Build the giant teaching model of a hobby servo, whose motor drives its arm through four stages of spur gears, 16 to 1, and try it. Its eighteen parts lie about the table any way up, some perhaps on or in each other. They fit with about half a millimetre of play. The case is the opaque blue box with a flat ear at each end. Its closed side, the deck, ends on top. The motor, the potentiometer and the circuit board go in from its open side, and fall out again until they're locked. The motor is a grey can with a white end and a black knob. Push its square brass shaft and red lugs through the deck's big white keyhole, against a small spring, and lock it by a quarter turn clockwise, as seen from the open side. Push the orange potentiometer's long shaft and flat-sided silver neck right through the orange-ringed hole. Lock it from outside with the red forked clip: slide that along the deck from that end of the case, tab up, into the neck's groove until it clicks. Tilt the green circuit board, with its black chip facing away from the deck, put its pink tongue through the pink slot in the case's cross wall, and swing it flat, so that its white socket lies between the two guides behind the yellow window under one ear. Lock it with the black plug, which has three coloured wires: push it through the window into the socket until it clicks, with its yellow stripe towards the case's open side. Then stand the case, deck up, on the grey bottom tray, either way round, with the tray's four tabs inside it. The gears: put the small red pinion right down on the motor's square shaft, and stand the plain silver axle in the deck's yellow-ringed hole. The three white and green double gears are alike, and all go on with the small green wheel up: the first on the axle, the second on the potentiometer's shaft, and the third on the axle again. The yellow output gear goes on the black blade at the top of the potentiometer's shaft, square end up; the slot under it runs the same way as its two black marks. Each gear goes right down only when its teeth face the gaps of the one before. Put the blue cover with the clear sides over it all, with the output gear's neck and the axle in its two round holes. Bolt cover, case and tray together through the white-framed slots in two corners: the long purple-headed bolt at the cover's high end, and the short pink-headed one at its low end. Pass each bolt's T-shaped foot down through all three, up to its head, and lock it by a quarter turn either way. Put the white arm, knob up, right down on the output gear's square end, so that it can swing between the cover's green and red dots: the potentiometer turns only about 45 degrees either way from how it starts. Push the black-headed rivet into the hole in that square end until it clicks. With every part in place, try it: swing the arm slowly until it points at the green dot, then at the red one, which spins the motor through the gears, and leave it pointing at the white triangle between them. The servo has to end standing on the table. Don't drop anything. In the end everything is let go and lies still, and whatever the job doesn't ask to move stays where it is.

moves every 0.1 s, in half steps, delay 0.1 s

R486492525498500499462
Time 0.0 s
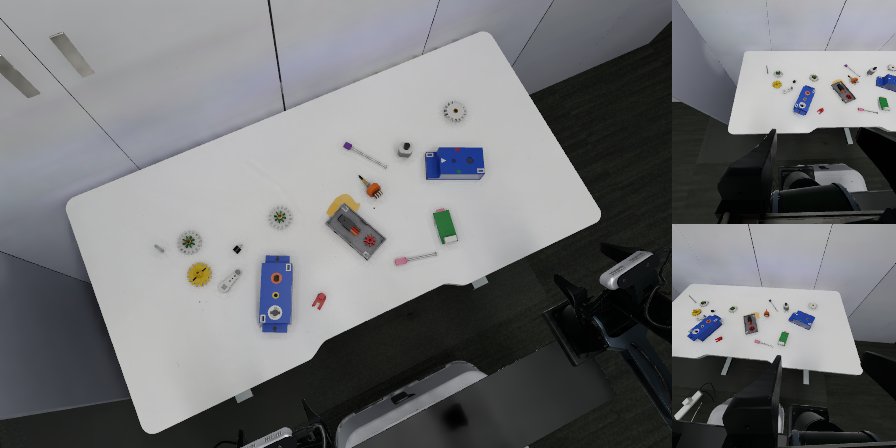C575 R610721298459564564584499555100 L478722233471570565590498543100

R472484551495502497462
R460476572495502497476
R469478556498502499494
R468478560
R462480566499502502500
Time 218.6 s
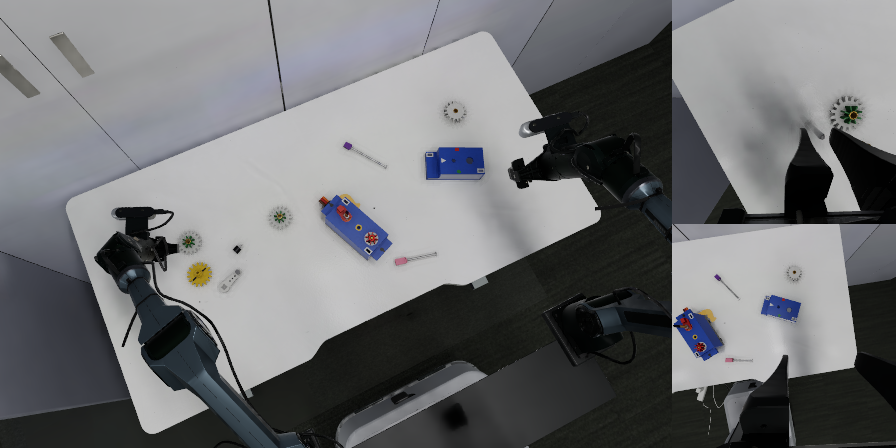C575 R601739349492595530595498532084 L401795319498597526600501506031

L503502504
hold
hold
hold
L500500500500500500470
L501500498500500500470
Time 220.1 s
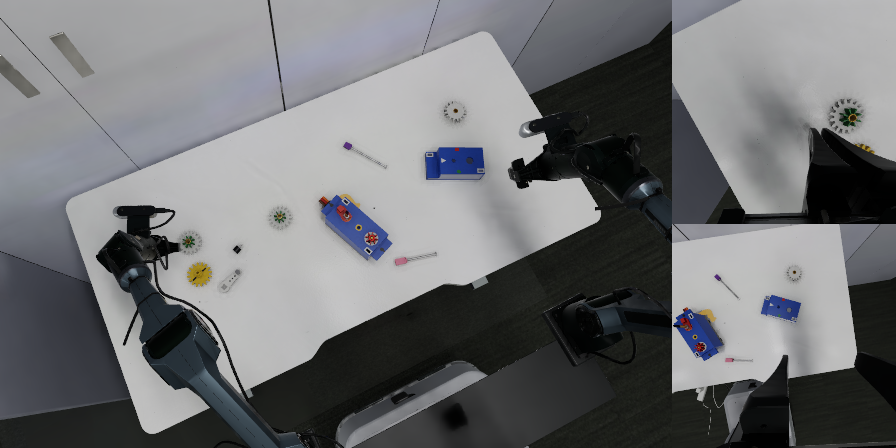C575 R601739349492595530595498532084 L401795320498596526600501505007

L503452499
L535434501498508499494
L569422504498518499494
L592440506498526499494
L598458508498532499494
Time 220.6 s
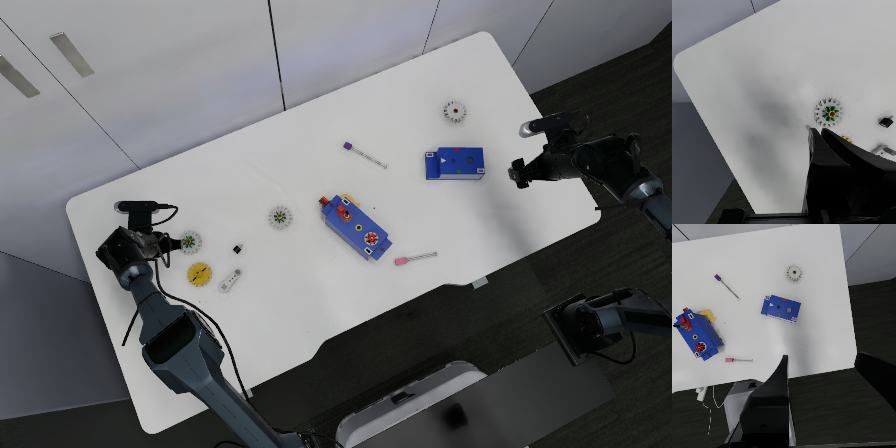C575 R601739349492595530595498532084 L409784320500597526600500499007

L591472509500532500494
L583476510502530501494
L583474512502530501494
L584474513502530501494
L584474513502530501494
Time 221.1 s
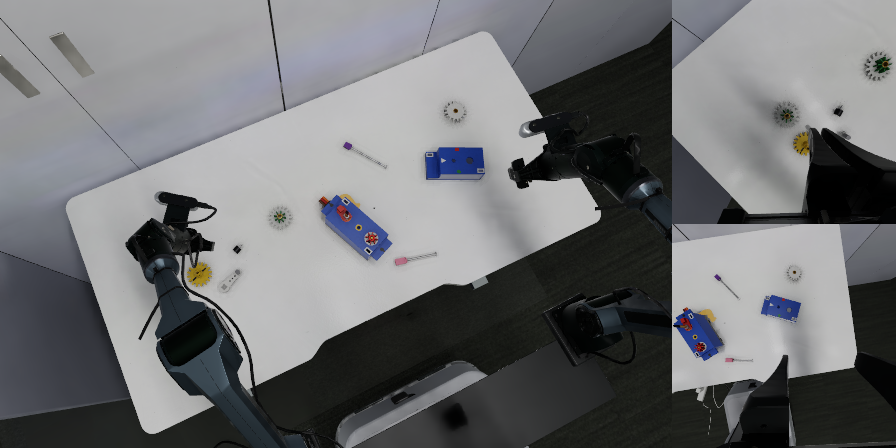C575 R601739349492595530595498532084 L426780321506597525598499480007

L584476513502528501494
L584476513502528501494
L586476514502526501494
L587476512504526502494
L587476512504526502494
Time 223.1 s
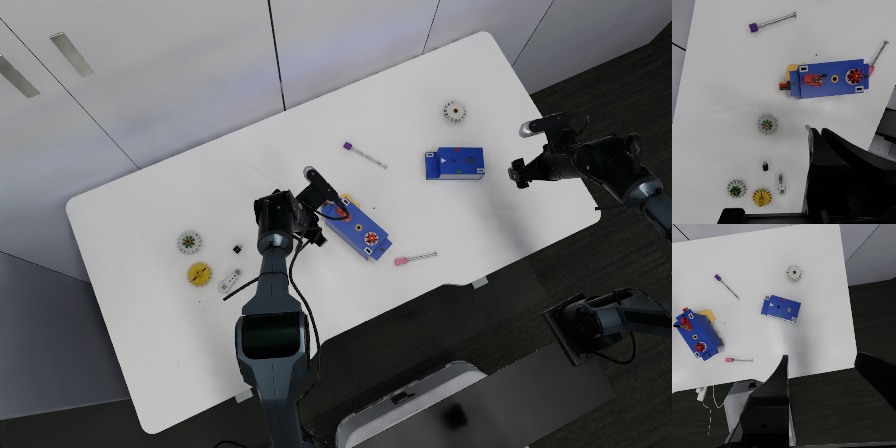C575 R601739349492595530595498532084 L493767329521596519567500425007

L587496508496522503494
L586502505496520503494
L582516505496516503494
L573524505496512503494
L559528506496508503494
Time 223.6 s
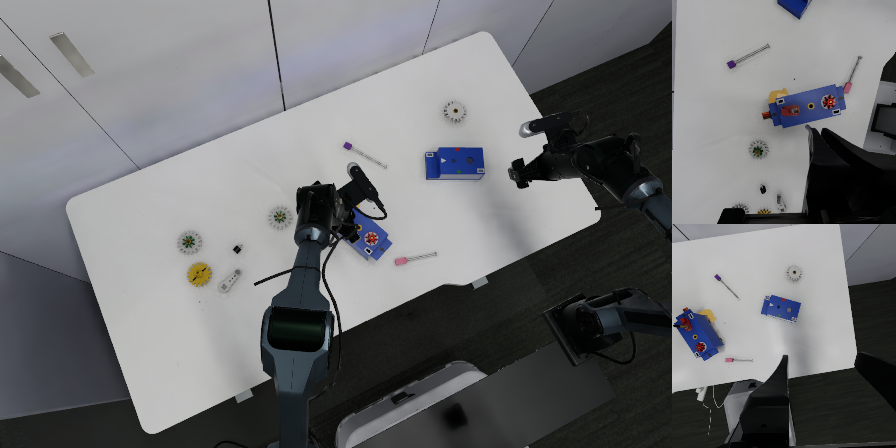C575 R601739349492595530595498532084 L512768331523596516556500417007

L547526504
L527516504
L514518504
L503522508
L500524509
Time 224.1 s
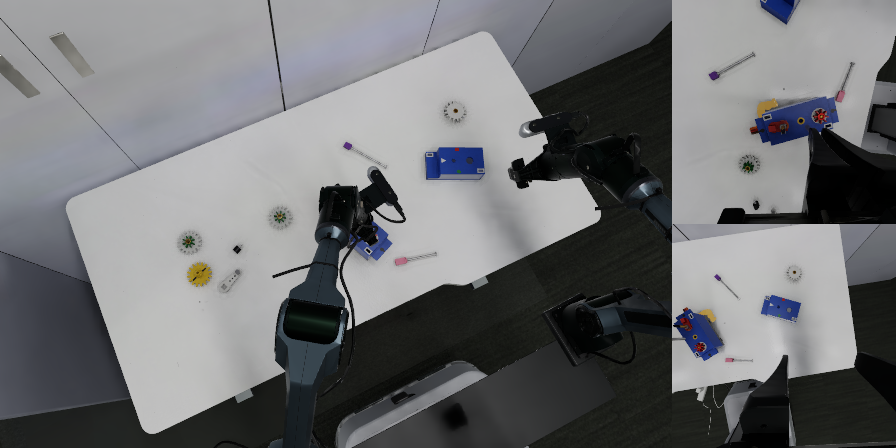C575 R601739349492595530595498532084 L518773330523597513555498416007

L500524509
L500520509
L501520507
L502520505
L502520505
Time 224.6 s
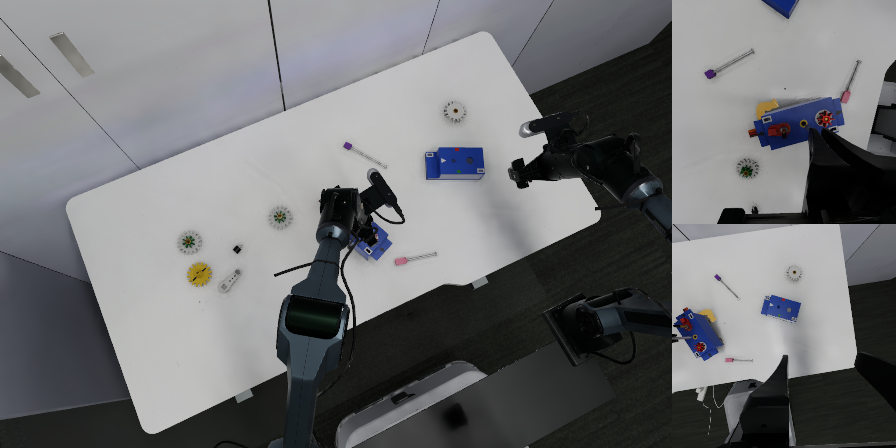C575 R601739349492595530595498532084 L518777331522596514555499417007

L501516503
L501510503
L501506503
L501504503
L499506502
L499504502
L499504502
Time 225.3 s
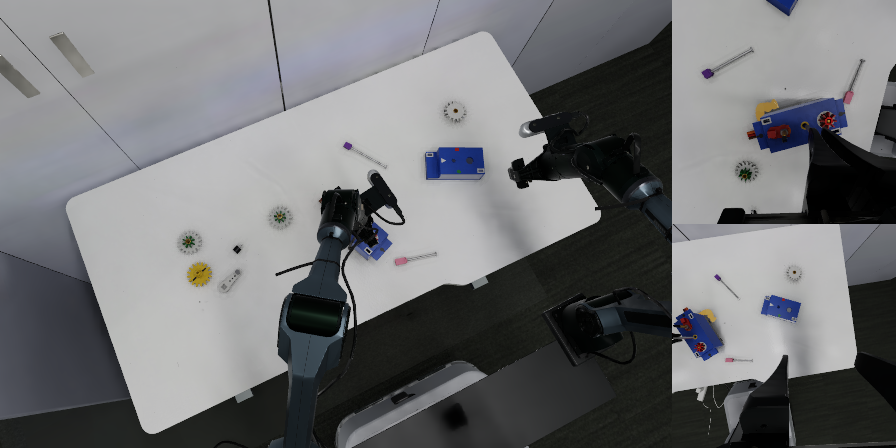C575 R601739349492595530595498532084 L518778331522597514555499417007

hold
hold
L498498504
L498498504
L500498504
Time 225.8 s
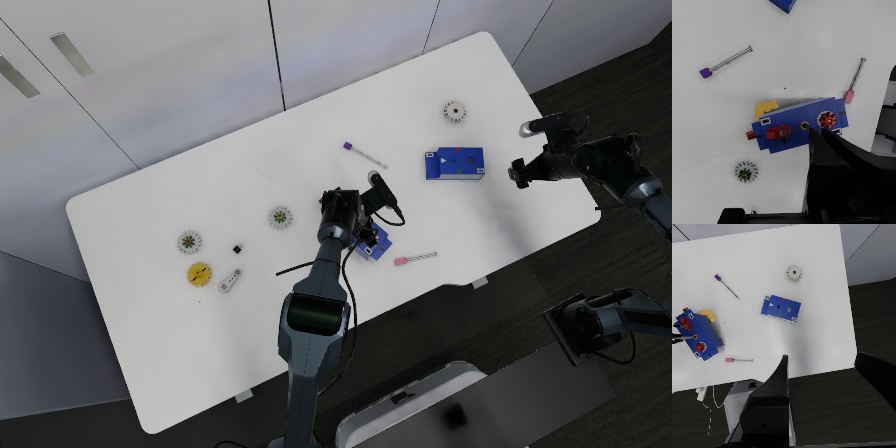C575 R601739349492595530595498532084 L518779331522597513555499416007

hold
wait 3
L498504495
L499508493497502501494
L498510495
L498512495
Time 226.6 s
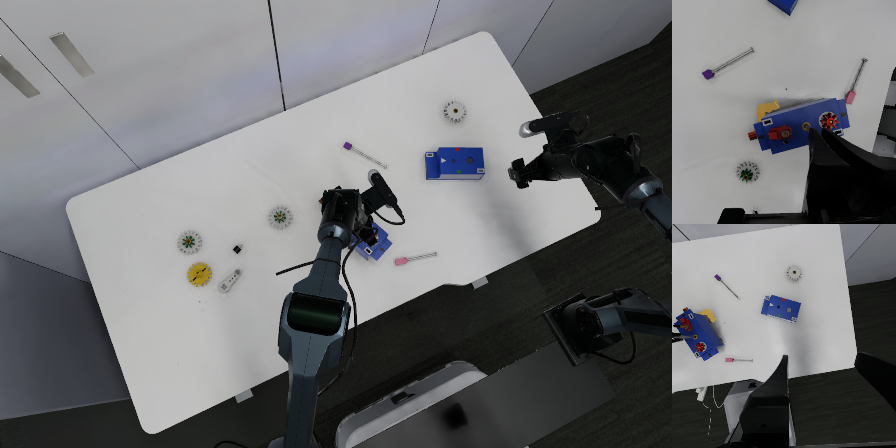C575 R601739349492595530595498532084 L518779331522597514555500416007

L499510497
L499506502
L499506502
L499508502
L500506500
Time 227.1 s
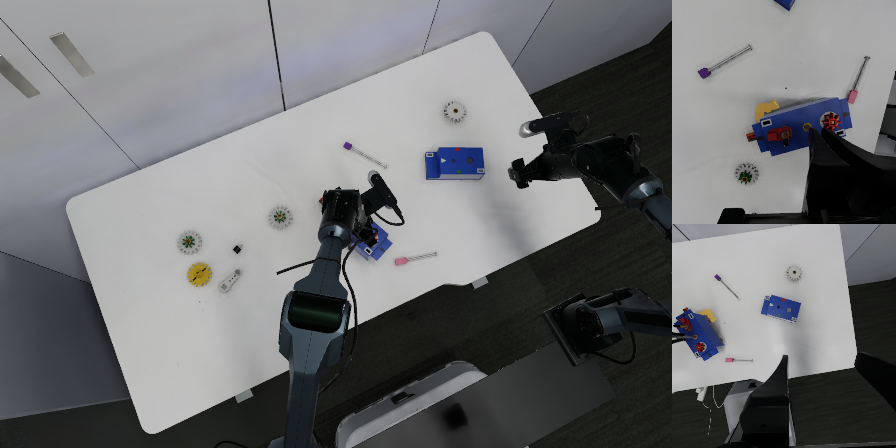C575 R601739349492595530595498532084 L518781331521597513554499416007

L500504500
hold
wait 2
L498506499
L499512497
L499512497
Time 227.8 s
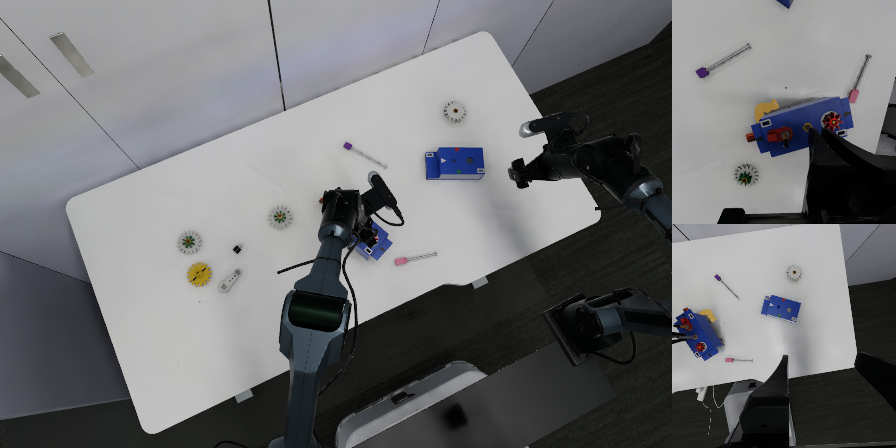C575 R601739349492595530595498532084 L518782331521597513554499416007

L499514497
L500514496
L500512496
L500508496
L500506496
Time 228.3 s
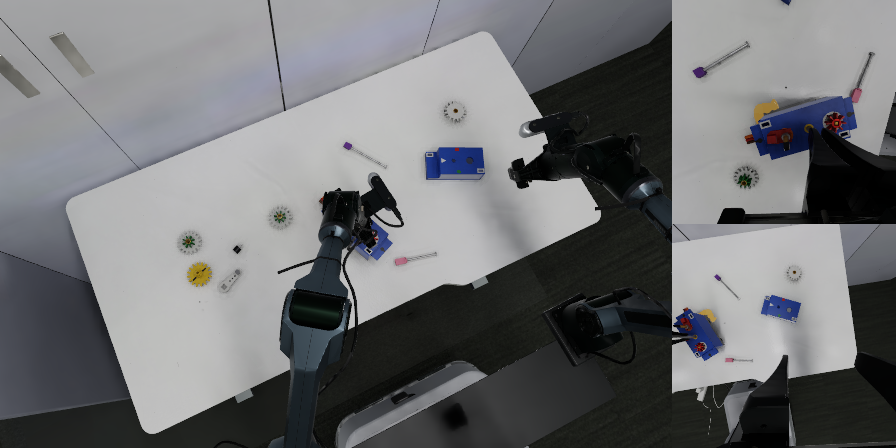C575 R601739349492595530595498532084 L518783331521597513553500415007

L499506497
L499506497
L499506497
L499504497
L499504497
L499504497
L499504497
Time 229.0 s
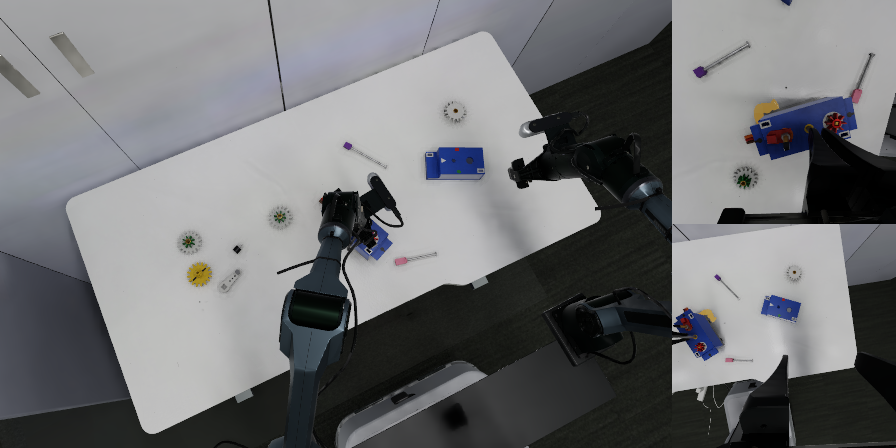C575 R601739349492595530595498532084 L518783331522597513554500416007

L499504497
L499504497
L499504497
L499504497
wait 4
L500500500500500500514
L502498501500500500512
L502498501500500500508
L502488505
L502480510
L501478512
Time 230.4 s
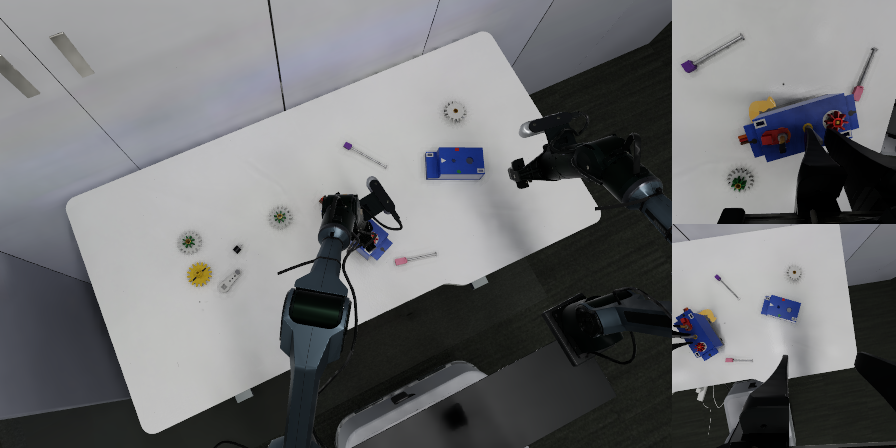C575 R601739349492595530595498532084 L518786330521597512554498416018

L502480510
L502480510
L502482510
L501488507
L501494503
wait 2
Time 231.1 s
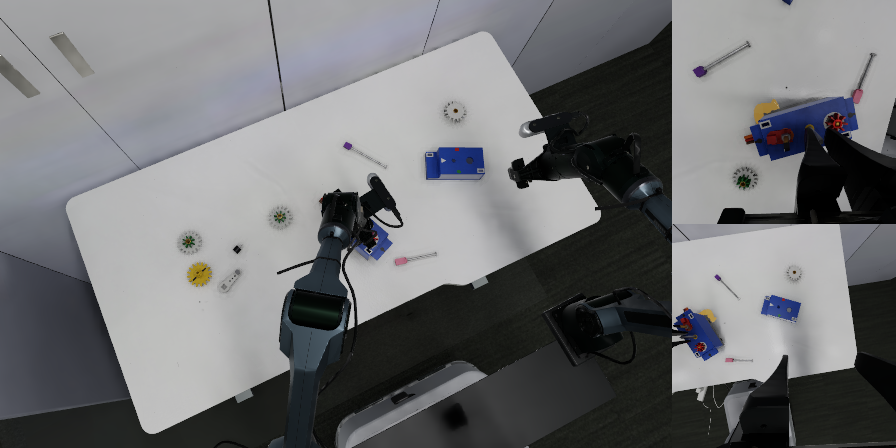C575 R601739349492595530595498532084 L518784331521597514554500416018

hold
L496482498
L490464498
L489452495
L488450492
L488468492
L490488493
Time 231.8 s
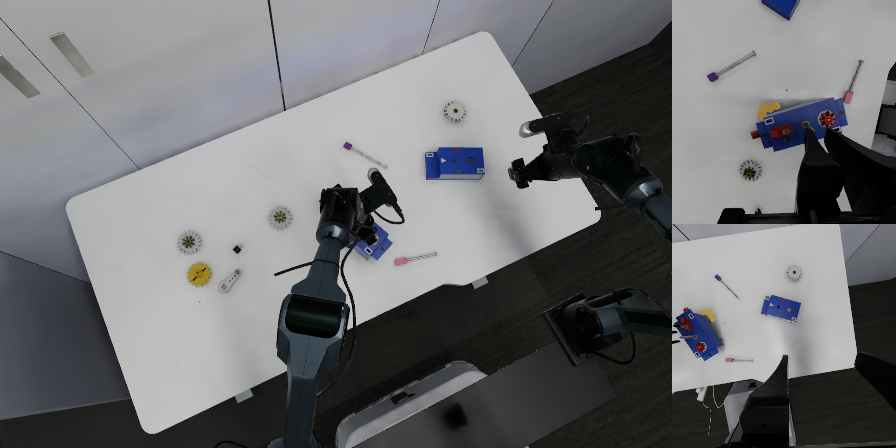C575 R601739349492595530595498532084 L518774332523596515554501416018

L490502493
L489506495
L489506495
L489506495
L491506496
L495506496
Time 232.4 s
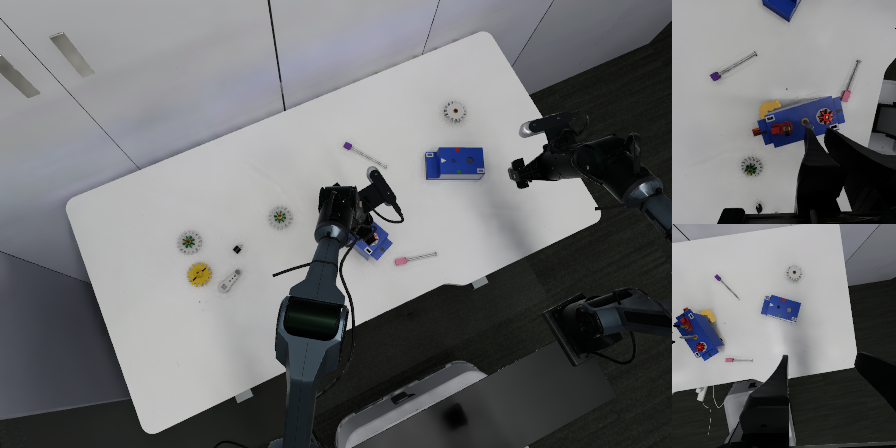C575 R601739349492595530595498532084 L517774331522596514554500416018

L498506495
L500504496
L499504497
hold
hold
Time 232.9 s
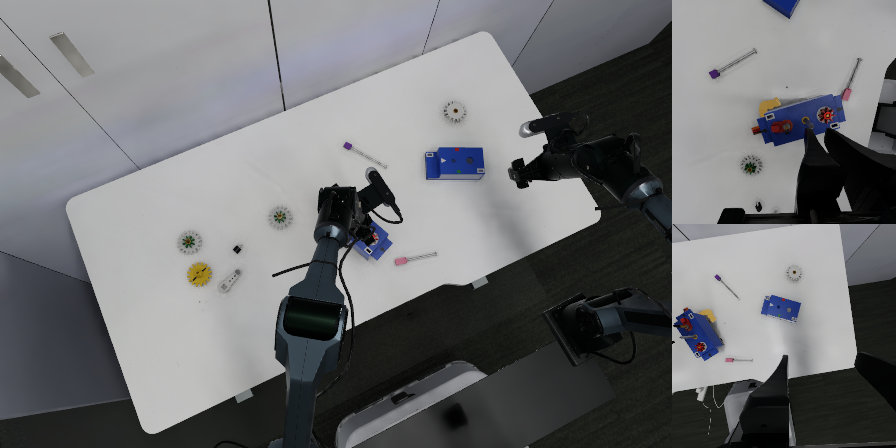C575 R601739349492595530595498532084 L517774331522597514554500416018

L473494510499490502535
L446486521500482504535
L426478531502476505521
L413484539504472506500
L412492536501470507500
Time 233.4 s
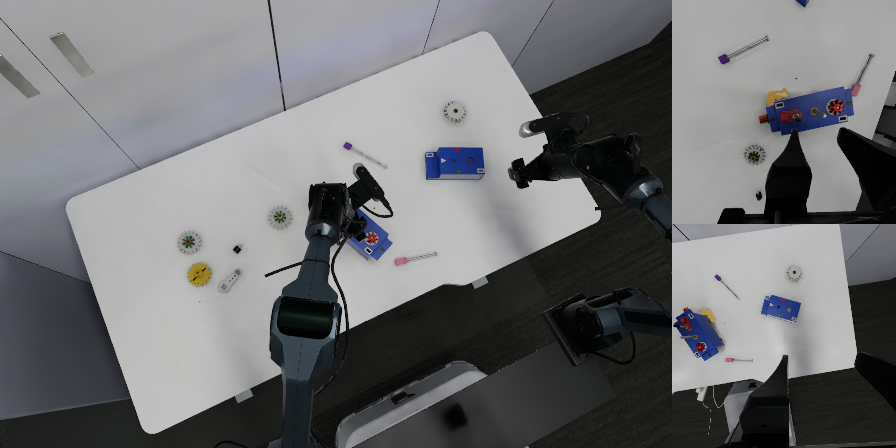C575 R601739349492595530595498532084 L507773334517597515563501422051

L414502533499470506500
L417520525497472507500
L420532520496476505500
L421540518496478505500
L424546515495480502500
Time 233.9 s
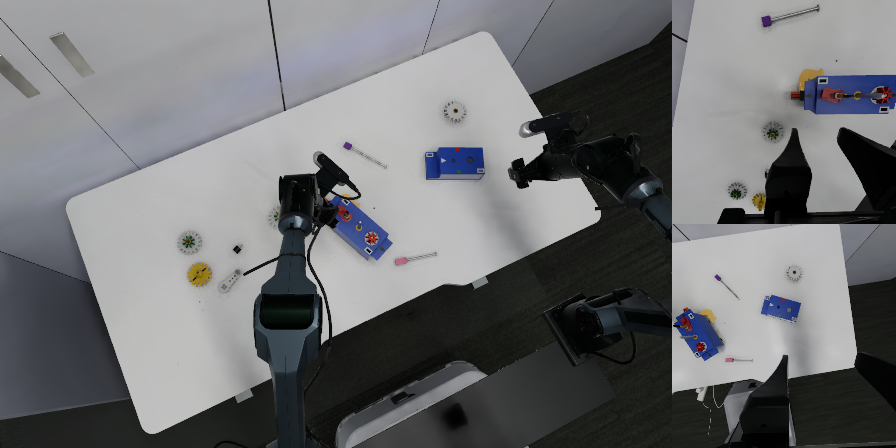C575 R601739349491595530595498532084 L490777338510598516577502436051

L428552513495482502500
L433552511495484502500
L454538509497490501500
L463532507499492502500
L472528507500494500500
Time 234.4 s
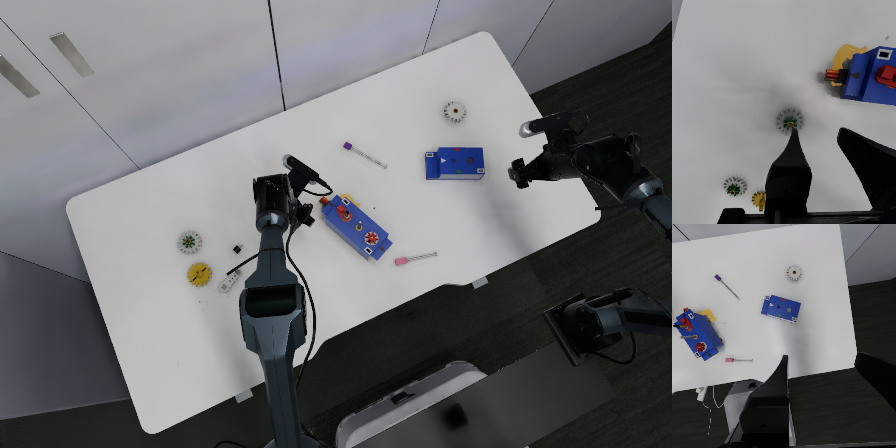C575 R601739349491595530595498532084 L477786339507599513583501444051

L474528508
L474526508500494500500
L479522508
L482516509
L485514508502498501500
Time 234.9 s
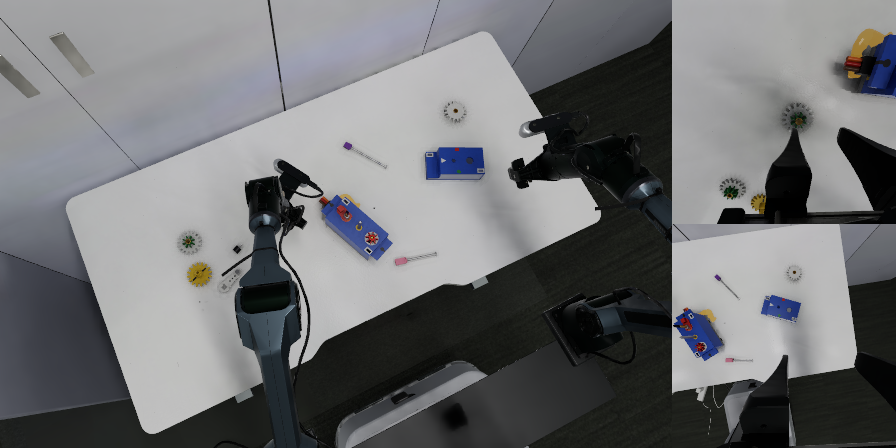C575 R601739349491595530595498532084 L473791338507599511585500447051

L486514511502498501500
L488514512
L487512509502498501500
L489508508
L494504508
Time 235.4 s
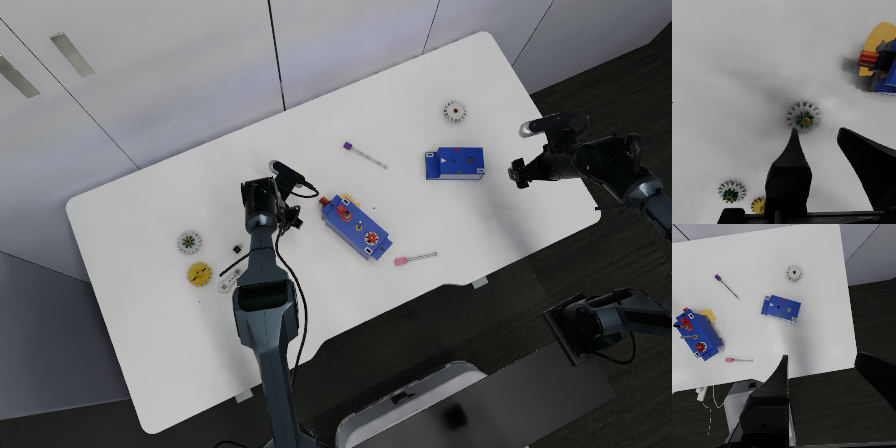C575 R601739349491595530595498532084 L471793339507599511586500448051

L496502509
L498500508
L498500508
L498500508
L497502505
L498502504
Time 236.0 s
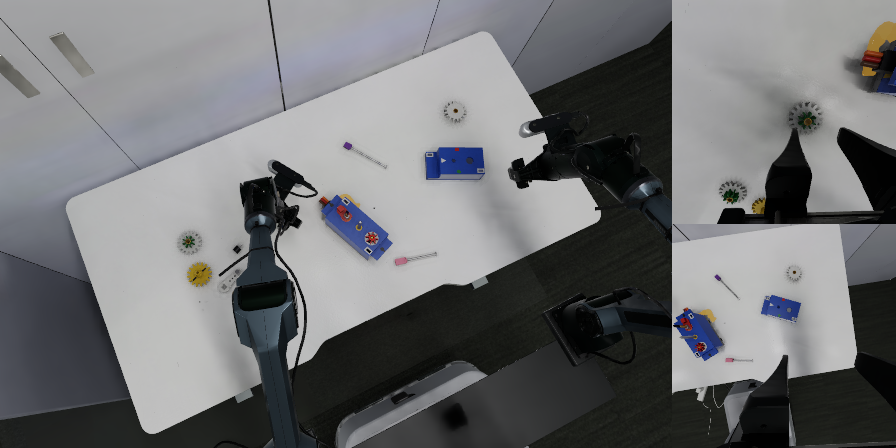C575 R601739349491595530595498532084 L471794339507599511586500448051

hold
hold
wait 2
L501514503
L504526506
L504532506
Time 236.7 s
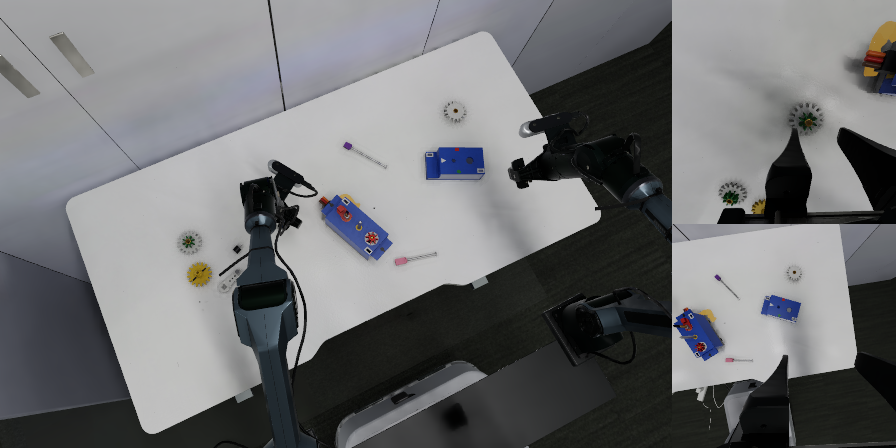C575 R601739349491595530595498532084 L471795339507599511586500448051

L504530506
L502524505
L503518508
L503516508
L503516508
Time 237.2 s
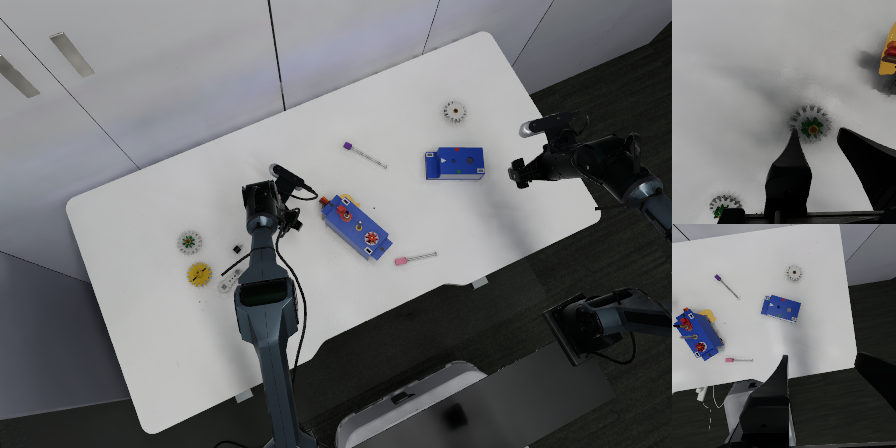C575 R601739349491595530595498532084 L471801339507599510586500449051

L504516506
L504514506
L502508505
L504502506
L502498505
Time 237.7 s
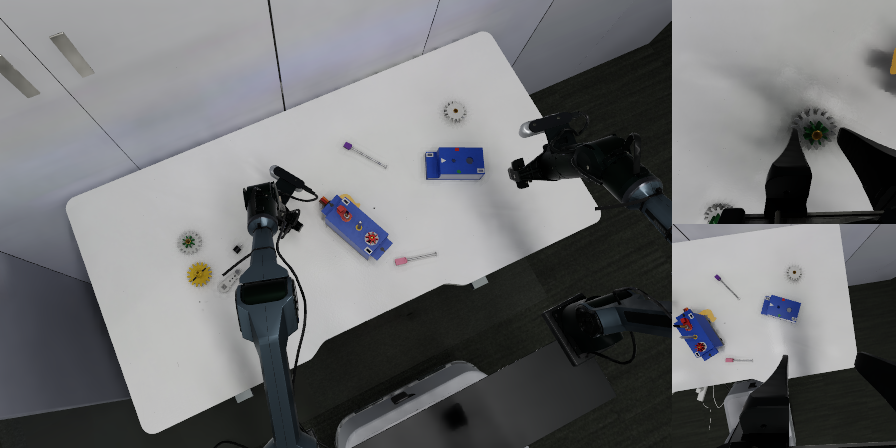C575 R601739349491595530595498532084 L471804340507599510586500449051

L502498505
L503498504
L503498504
L503498504
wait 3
L502500501501502498461
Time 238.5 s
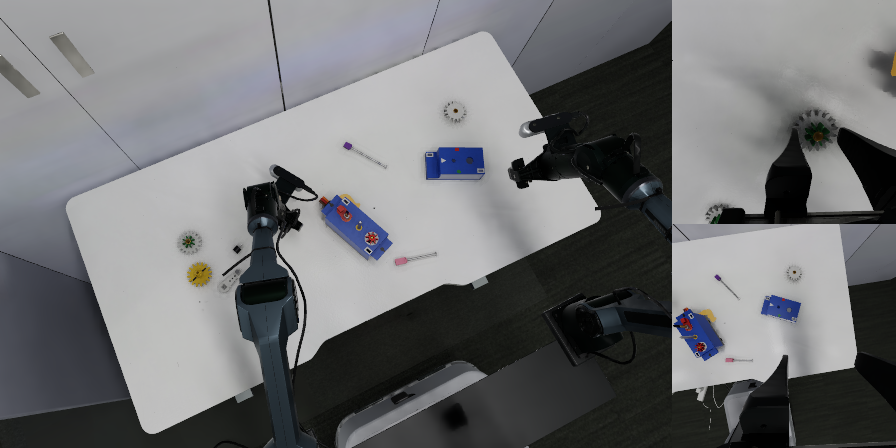C575 R601739349491595530595498532084 L471803340506599511586500449051

L503500499501500498461
L503500499500502500475
L503500499498500499486
L503500499498500499486
L503500499498500499486
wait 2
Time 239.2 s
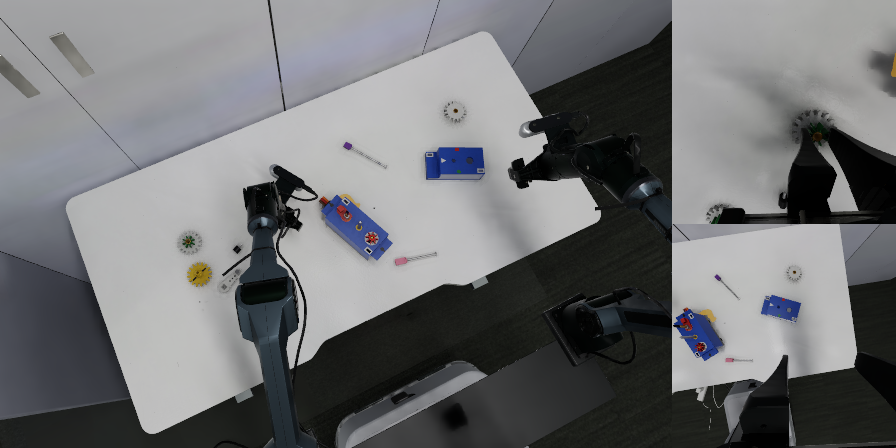C575 R601739349491595530595498532084 L471803341506599512586501449028

hold
hold
hold
hold
hold
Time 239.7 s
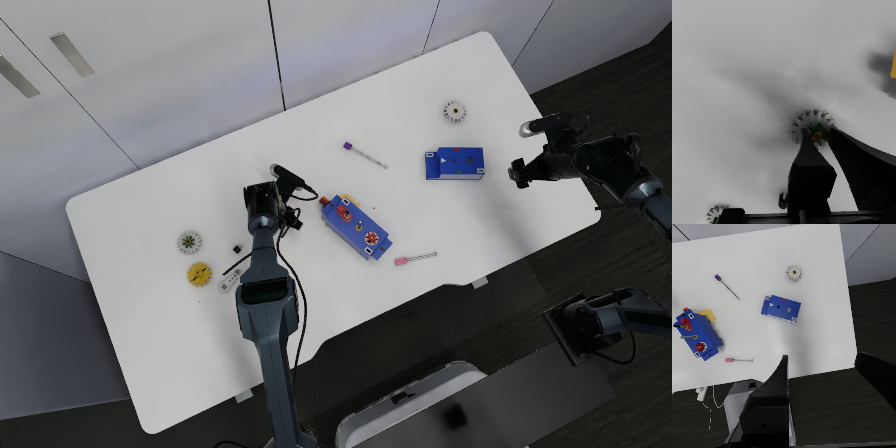C575 R601739349491595530595498532084 L471803341506599511586500449028

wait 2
L500476500
L501452498
L510424478496486498490
L519404460494472499490
L533400449491458500490
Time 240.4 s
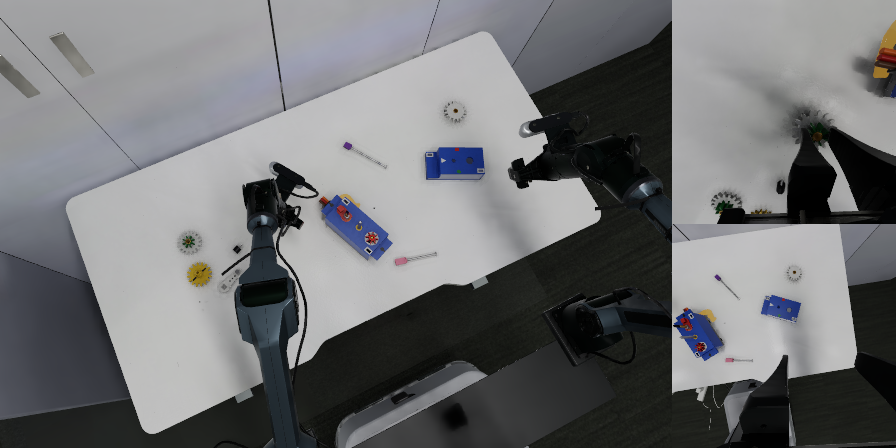C575 R601739349491595530595498532084 L472794338507599510589498454028

L541404446491454500490
L555412449493454501490
L564418453495454502490
L572434463498458504490
L576448474498462504490
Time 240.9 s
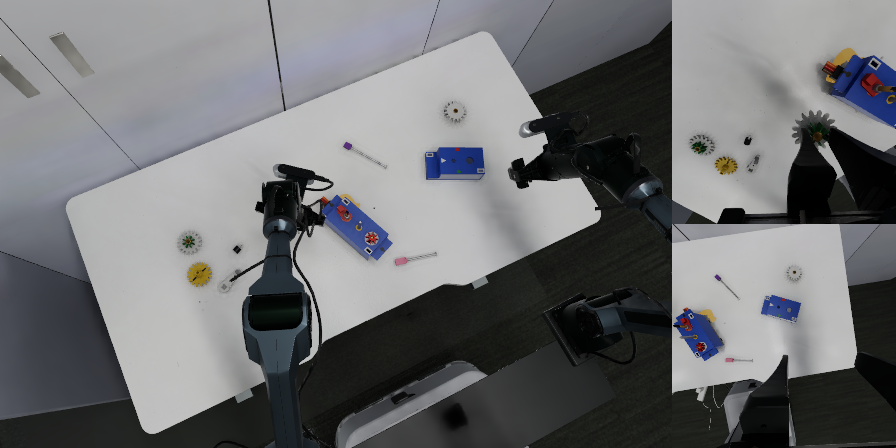C575 R601739349491595530595498532084 L485776330504600507598498483028

L571460480500466504490
L572472487501468503490
L573480495503470504490
L575484500504472502490
L574488506505476503490
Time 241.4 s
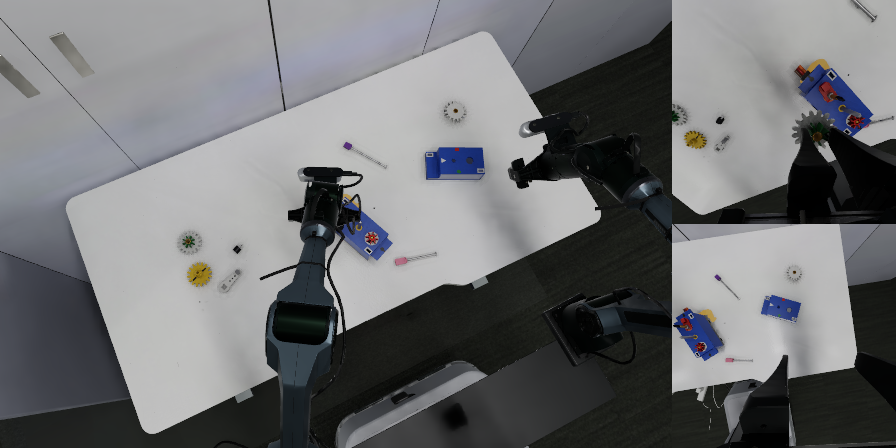C575 R601739349491595530595498532084 L502771328500600508600499504028

L567492514506480501490
L555500515505482503490
L543504511504486502490
L532504508504488502490
L521510508504492502490
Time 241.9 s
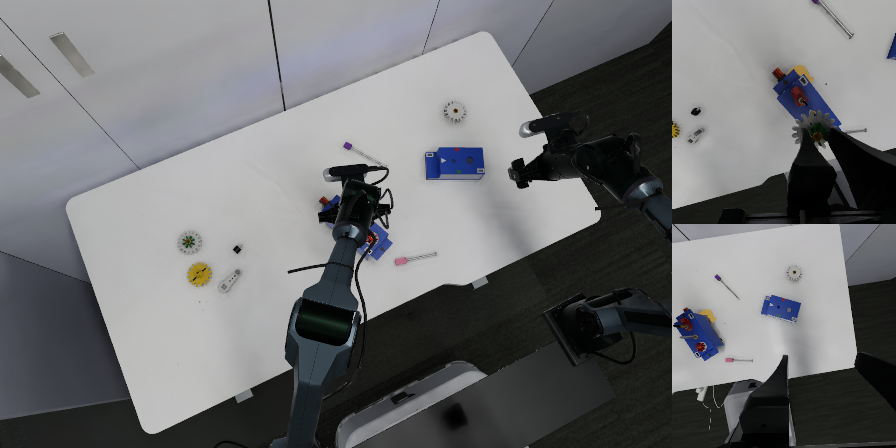C575 R601739349491595530595498532084 L514770330499599511599499515028

L514514509502494501490
L509516509502494501490
L507514508
L507512508
L507512508504496502490
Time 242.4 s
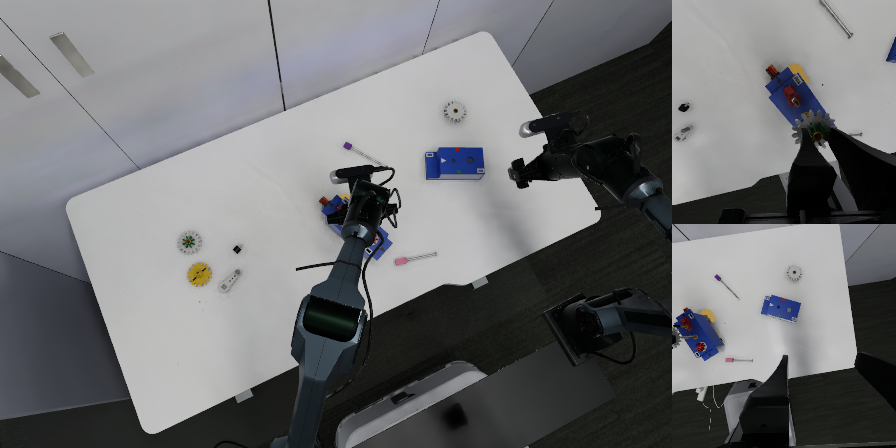C575 R601739349491595530595498532084 L517773330499599511598499518028

L506510507
L503506508
L500502509
L499500511
L497500512506500501490
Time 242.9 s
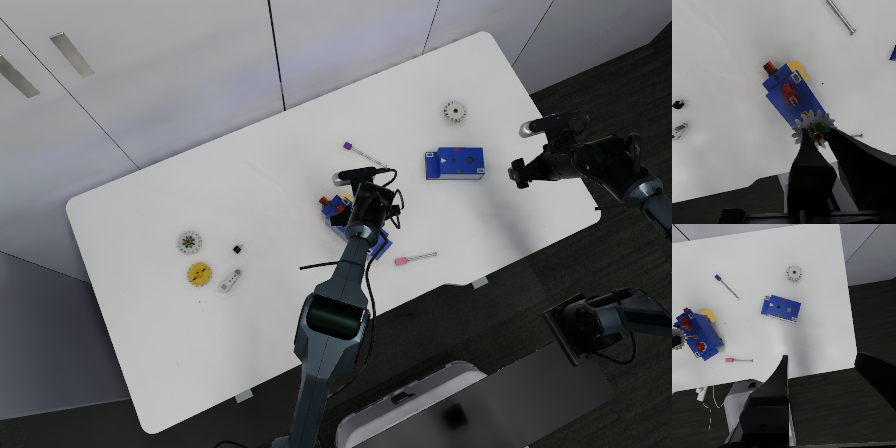C575 R601739349491595530595498532084 L518775330498599510598500520028

L497500512506500501490
L498500510
L497500507
hold
hold
hold
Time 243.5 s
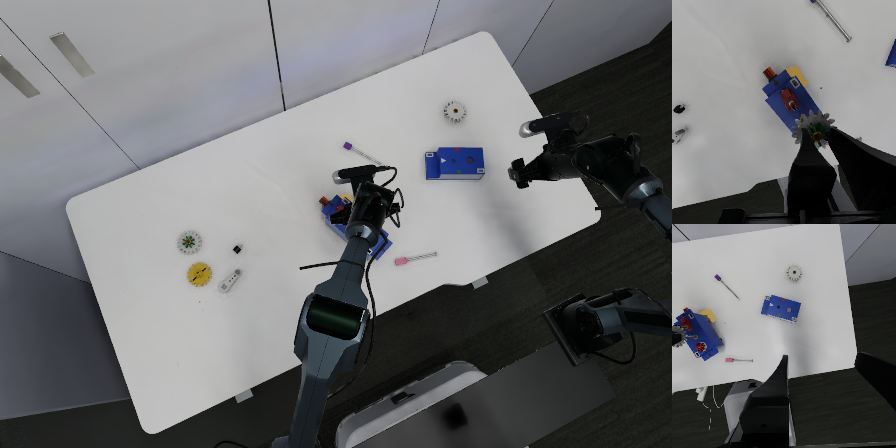C575 R601739349491595530595498532084 L518774331498599513598499519028

hold
hold
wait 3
L501502498
L501506494
L501510494
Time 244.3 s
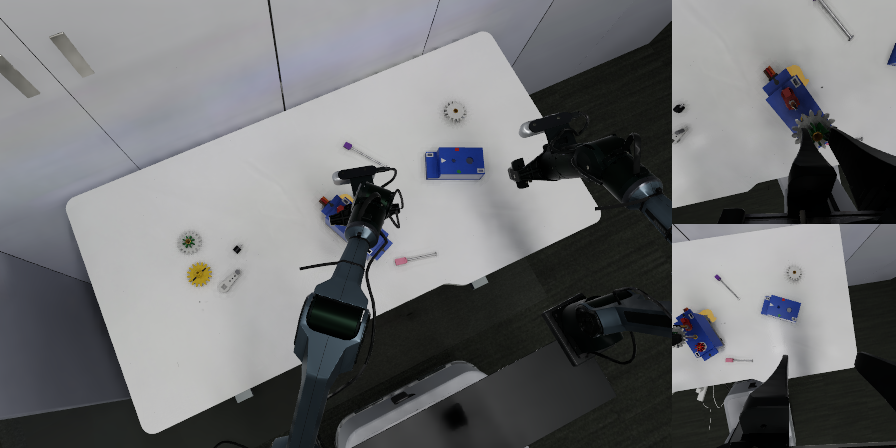C575 R601739349491595530595498532084 L518776331498599512598500519028

L502508496
L504504502
L505502504
L504504506
L504506506
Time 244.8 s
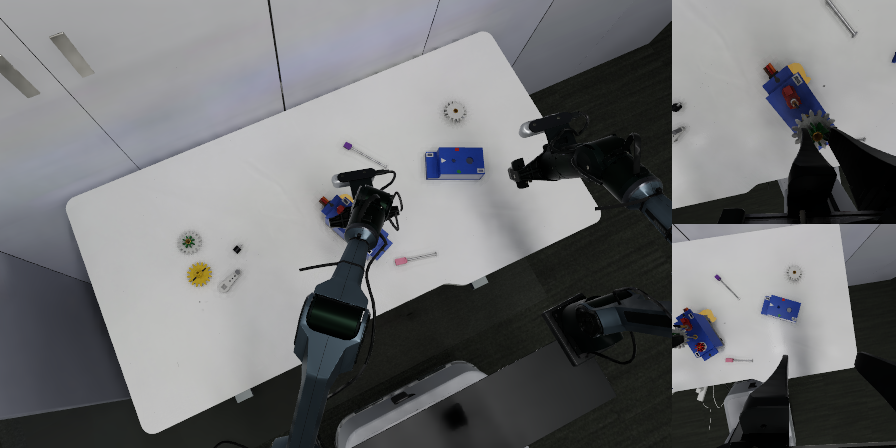C575 R601739349491595530595498532084 L518777330498599512598500520028

L504504506
L504500506
L504498506
L504498506
L504498506
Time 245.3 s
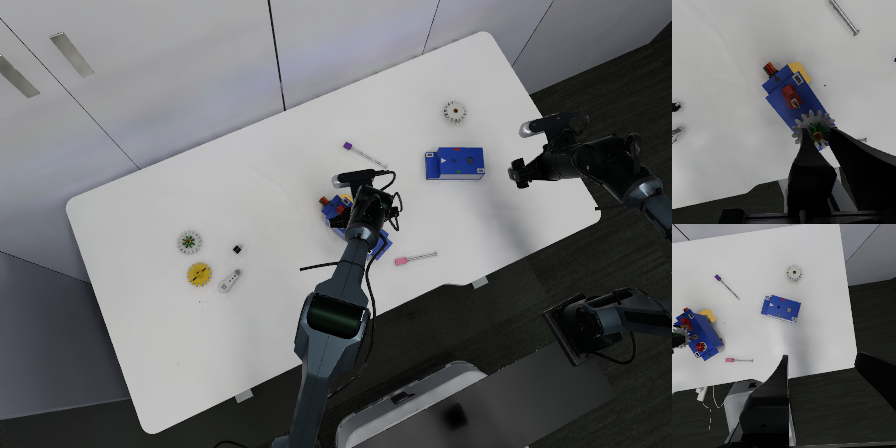C575 R601739349491595530595498532084 L518778330498599512598500520028

L505498504
hold
hold
hold
hold
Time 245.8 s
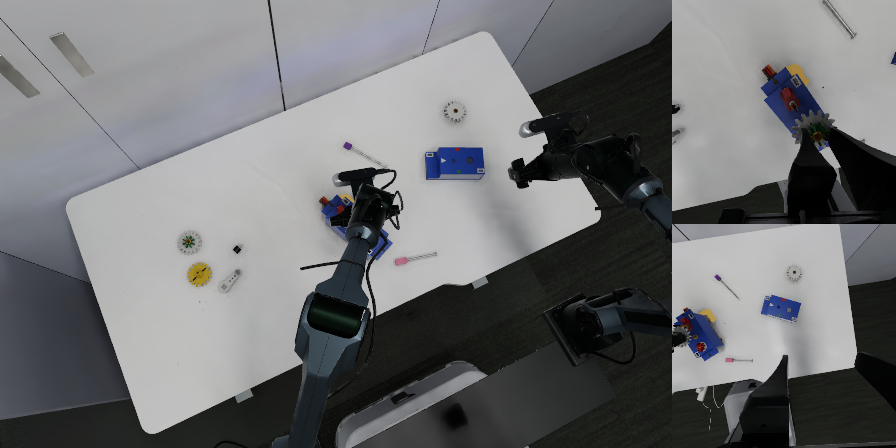C575 R601739349491595530595498532084 L519777331498599513598499519028

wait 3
L496506498
L492512498
L492522498
L492532498
L492538498
L492536498
L492528498
L495534497
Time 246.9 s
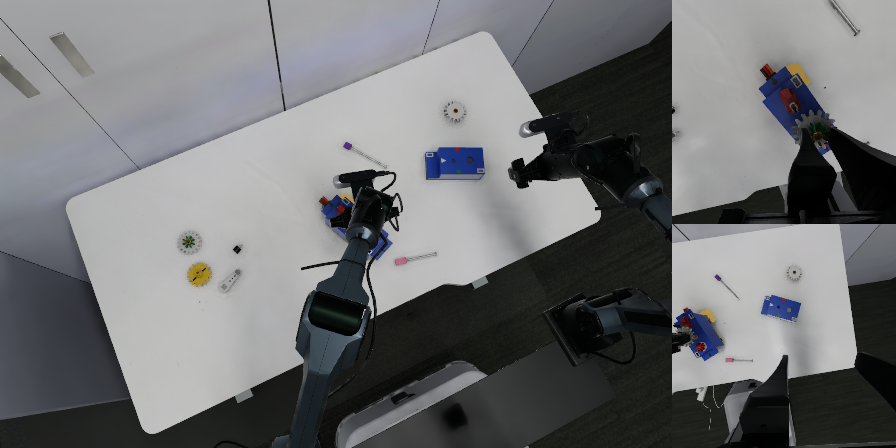C575 R601739349491595530595498532084 L519780331498599513598500519028

L495538497
L493538497
L493542497
L493546497
L494552495496498500490
L492556494
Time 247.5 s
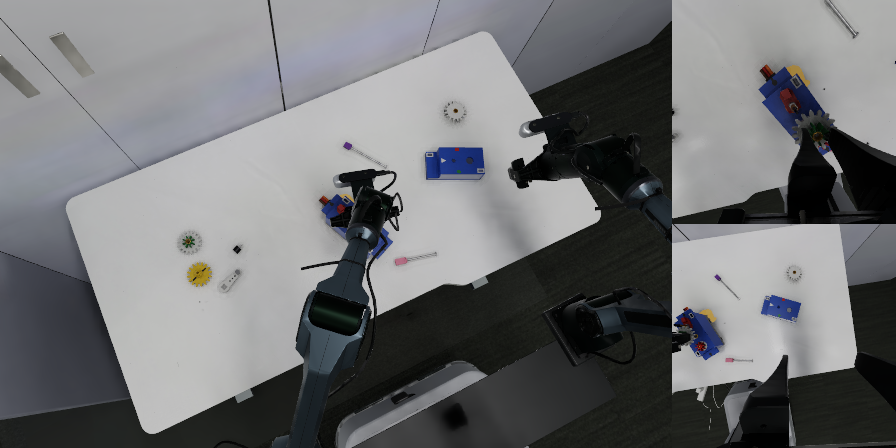C575 R601739349491595530595498532084 L519780332498599514598499519028

L492556494
L491554491
L492554489495498502490
L492554489495498502490
L491554487495498502490
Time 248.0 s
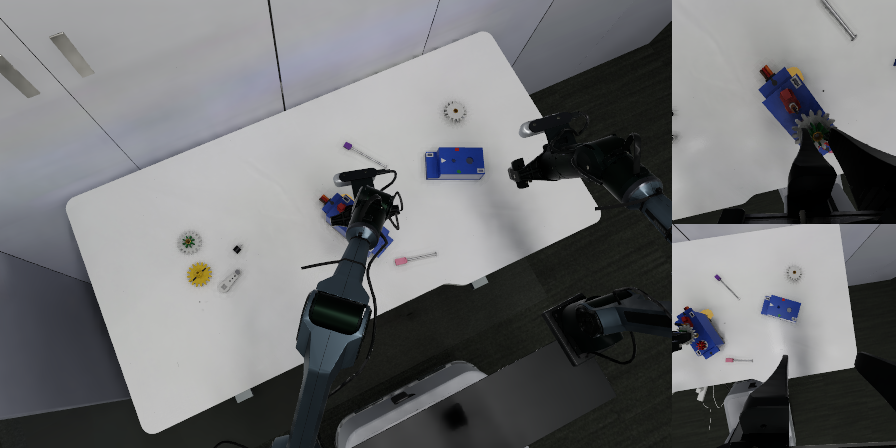C575 R601739349491595530595498532084 L519780332498599515598499519028

L493554488
L493554488494498499490
L491554487494498499490
L491554487
L491554487
L491554487
L491554487
L493554488
L500500500500500500490
hold
L499506497
L498508499
L495506496497498501490
L494504495495496502490
L494504495496496500490
L494504493
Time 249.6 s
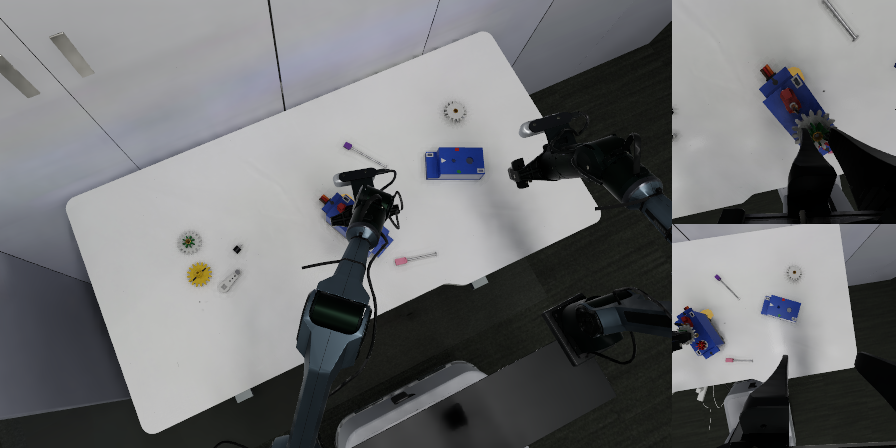C575 R601739349491595530595498532084 L519781332498599514598499520028

L494504493
L494504495
L494504493
L494504495
L494504495
L494504495
L495502496
L495502496
L497502496
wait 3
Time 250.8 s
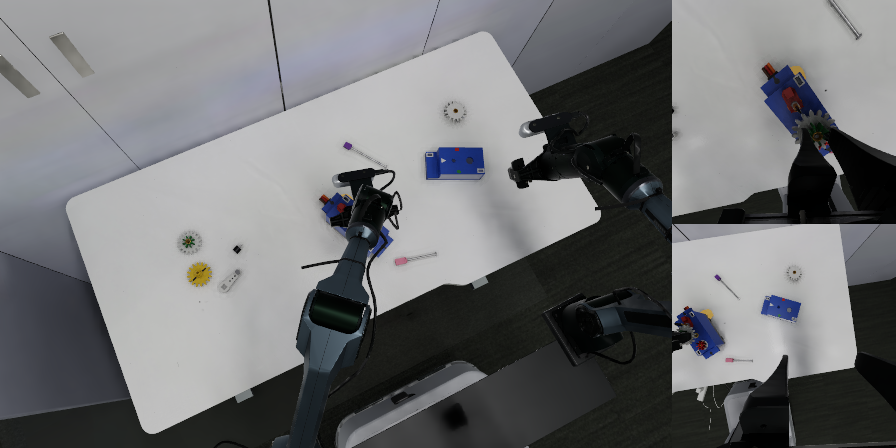C575 R601739349491595530595498532084 L518781332497599514598500521028

L504506500
L507512499
L507520499
L505528498
L504534500
L503536499
L503526499
L502520501
